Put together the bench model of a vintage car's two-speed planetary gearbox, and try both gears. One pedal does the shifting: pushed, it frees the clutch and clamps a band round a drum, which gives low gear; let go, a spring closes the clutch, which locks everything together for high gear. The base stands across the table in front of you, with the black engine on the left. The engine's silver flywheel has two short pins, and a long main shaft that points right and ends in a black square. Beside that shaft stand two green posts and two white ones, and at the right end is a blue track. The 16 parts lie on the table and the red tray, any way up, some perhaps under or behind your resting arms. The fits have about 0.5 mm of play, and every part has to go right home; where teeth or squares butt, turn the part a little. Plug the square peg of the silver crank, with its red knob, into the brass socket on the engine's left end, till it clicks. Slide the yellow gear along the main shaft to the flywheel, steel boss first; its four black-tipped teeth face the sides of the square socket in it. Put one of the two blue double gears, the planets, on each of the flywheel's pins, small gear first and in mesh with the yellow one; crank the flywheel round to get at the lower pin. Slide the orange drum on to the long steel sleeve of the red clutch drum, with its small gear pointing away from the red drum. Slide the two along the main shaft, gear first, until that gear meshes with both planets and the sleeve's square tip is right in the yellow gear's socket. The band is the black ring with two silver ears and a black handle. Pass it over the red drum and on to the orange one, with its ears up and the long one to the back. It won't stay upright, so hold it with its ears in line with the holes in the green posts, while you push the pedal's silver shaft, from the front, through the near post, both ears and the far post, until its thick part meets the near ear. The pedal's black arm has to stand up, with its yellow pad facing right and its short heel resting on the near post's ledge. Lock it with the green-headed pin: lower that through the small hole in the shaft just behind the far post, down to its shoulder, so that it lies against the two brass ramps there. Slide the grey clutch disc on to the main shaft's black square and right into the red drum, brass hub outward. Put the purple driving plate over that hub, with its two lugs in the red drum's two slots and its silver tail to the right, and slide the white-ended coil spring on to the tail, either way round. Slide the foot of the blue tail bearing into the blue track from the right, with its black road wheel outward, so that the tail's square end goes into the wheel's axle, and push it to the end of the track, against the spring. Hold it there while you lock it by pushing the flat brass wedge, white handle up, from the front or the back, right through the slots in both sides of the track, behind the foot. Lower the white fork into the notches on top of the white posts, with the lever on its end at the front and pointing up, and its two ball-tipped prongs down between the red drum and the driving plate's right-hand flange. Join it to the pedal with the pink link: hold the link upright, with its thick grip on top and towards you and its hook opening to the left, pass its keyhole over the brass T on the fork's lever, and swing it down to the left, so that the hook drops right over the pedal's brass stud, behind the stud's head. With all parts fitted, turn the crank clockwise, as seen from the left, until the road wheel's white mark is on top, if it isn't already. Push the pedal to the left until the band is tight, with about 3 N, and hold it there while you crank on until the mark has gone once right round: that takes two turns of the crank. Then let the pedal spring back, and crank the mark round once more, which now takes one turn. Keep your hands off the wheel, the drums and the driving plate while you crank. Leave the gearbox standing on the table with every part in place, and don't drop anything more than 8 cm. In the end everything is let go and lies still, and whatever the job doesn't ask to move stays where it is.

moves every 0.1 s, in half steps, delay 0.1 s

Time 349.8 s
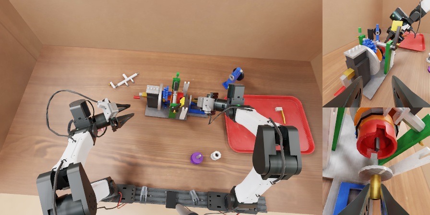C567 R542697346421547540509445583014 L474673321589513543543499410040

R462480497497492512490
R464482497497494510490
R470484497495494510490
R476486496495494508490
R482486496497496508490
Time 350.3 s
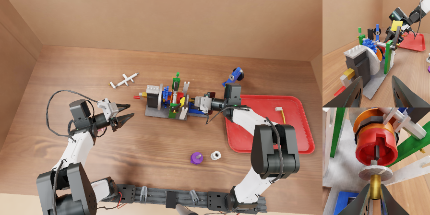C567 R538697346420545539509445583014 L474673321589513543543499410040

R482486498497494508490
R482486496497494508490
R482486498497494508490
R484484497499496506490
R488486501501496506490
